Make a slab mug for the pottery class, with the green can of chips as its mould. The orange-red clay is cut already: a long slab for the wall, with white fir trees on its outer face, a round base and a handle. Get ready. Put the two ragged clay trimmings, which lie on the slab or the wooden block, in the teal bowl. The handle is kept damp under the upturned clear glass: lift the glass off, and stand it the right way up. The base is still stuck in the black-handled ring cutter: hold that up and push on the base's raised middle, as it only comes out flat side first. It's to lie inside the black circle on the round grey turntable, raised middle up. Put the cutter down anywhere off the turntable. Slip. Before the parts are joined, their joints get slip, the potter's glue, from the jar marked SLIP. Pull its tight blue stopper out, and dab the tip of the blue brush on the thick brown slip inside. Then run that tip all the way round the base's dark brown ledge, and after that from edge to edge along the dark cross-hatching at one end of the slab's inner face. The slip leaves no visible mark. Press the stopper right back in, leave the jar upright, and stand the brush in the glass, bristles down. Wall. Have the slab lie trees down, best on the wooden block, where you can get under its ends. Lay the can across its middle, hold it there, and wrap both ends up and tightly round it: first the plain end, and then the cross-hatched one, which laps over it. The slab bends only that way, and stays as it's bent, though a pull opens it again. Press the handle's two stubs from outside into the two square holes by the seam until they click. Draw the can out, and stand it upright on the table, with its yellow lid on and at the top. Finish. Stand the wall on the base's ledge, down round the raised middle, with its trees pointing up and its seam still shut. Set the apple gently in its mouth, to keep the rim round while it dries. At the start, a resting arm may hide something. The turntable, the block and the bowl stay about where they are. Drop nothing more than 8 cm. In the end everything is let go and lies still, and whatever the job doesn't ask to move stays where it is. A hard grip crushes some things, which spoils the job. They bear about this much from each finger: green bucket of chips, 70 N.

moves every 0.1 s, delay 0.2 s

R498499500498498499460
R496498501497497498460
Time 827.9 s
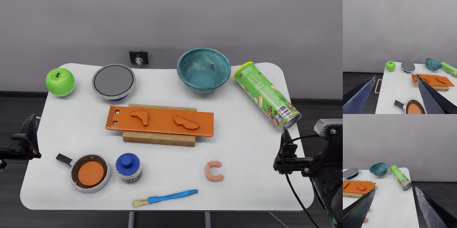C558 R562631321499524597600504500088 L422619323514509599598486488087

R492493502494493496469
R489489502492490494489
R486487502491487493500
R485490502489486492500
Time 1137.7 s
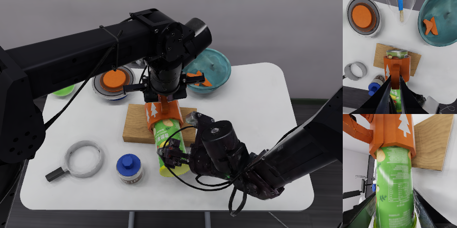C558 R494661320435563543572569509067 L493643350494596526598501517014

R505497464
R505495465
R506493466
R512484474
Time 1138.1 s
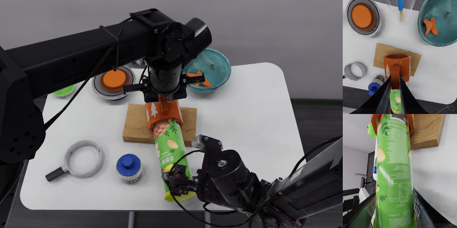C558 R497661305435563542573568510067 L493643350494596526598501517014

R517475482
R520470493500502502490
R523473498498502501490
R519481500
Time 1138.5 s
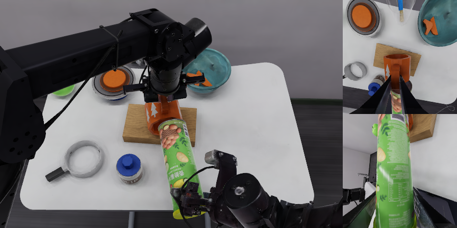C558 R503653296434561544571570509067 L493643350494596526598501517014

R513486502495503503490
R509485506492506507490
R506484511490510511490 L498500500500497500490
R503485513489511513490 L497500500500495500490
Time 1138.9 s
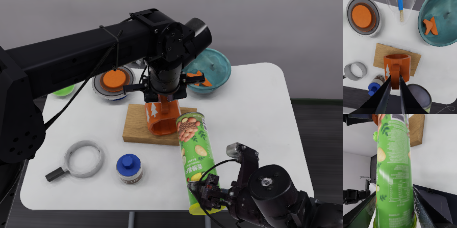C558 R511647297436562545570572501067 L493643350494596526598501517014

R501486513488511514490 L495500500500489500490
R500485513489512515490 L493500500500485501490
R500484513489512515490 L490500500500481501490
R501484514489512515490 L488500500500479501490
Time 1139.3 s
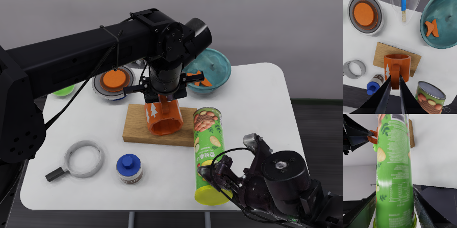C558 R515644302436561546558578478067 L493643351493596526597500525014

R501483515490512516490 L487499500500478502490
R501484515490512515490 L486499501499478502490
R500483515490512515490 L485499500499478502490
R500482516490512515490 L485499500499478502490
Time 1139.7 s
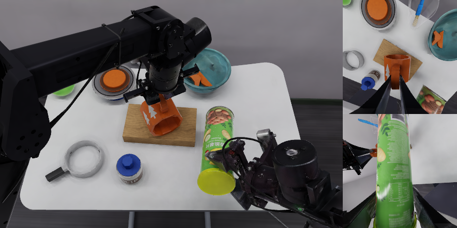C558 R517641307436559549540580456067 L491643351488596524588499547015

R501482515490512515490 L485499499499478503490
R501483515490512515490 L485499499499479503490
R501484515490512515490 L485498499499480503490
R501484515490512515490 L485498498499481503490
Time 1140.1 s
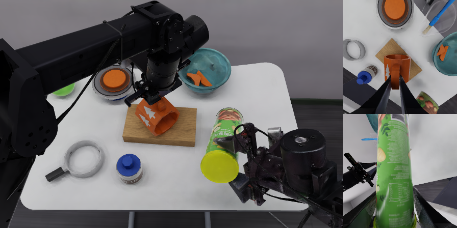C558 R520638313436557552518577438067 L488643352482596520573499568015

R501483516491512515490 L486498498499485503490
R502482517491512515490 L488498497499489503490
R502482516490512515490 L491498497498494502490
R502483516490512515490 L492498497498497502490
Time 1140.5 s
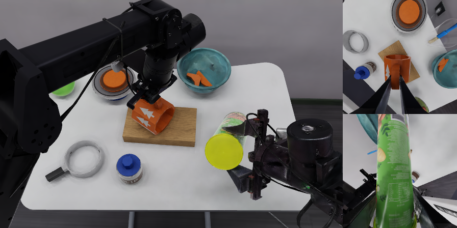C558 R523635318438556555495567426067 L485643353478596517558499582015

R502485515490512515490 L494498496498499502526
R502486515490512514490 L494498496498499502526
R502484515490512514490 L495498497499499502520
R502484515490512515490 L499495498
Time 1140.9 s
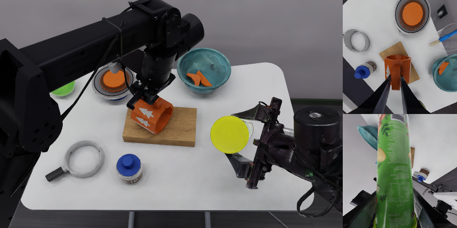C558 R526632324440555559471553420067 L483644353476596515555501584027

R503486515489512515490 L501495497
R502486514489512514490 L501495497
R502485515489512514490 L501495497
R503486515489512514490 L501495497
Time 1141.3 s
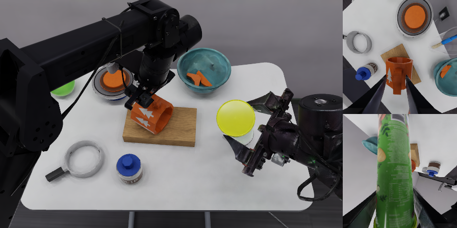C558 R529629329443555561449535421067 L482644353474596514554502584038

R504487515489513514490 L502496497498500497500
R503487515489512514490 L502496496496500495500
R503491514491511513490 L503498496493500489500
R502495512492510512490 L504498496491500484500
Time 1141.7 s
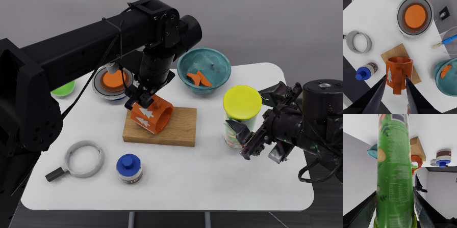C558 R532627334446556563432515428067 L482645353475596513554502584038

R499502508495505508490 L506496497491500482500
R497503507499502505490 L507494497492500483500
R496503505502500504490 L508494496493501486500
R496501503502499503490 L508494497495501490500
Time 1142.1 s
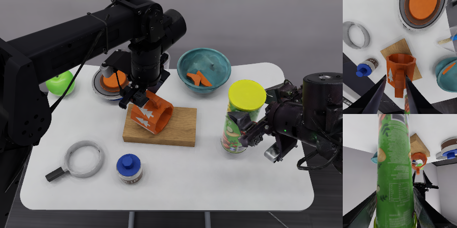C558 R534628337448558563423500436067 L481647352490599503552503585038

R496499503502499502490 L507494497495501489500
R496500503502498502490 L506495497493500486500
R496501503502498502490 L506495497493500485500
R496498502502498502490 L507493498492500483500
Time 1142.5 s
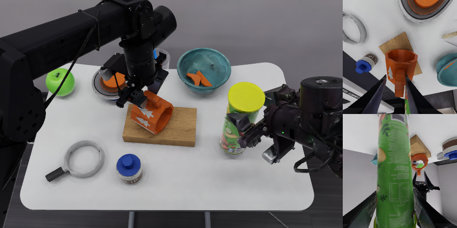C558 R534631338448557563422499437067 L482647351501600495553504585038

R495494502503498502490 L507495497491500481500
R495494502503498502490 L508496496490500480500
R495494502503498502490 L509496495490500480500
R495493503503498502490 L509497495492501485500
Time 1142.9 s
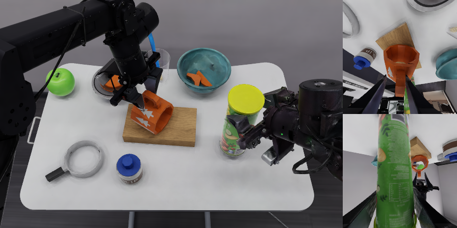C558 R535633338448558563422498437067 L482648352520597485551503586038

R495493503502498502490 L508497495493501488500
R495493502502498502490 L506497496496501493500
R495494502502498502490 L505498497498501496500
R495494502502498502490 L504498497
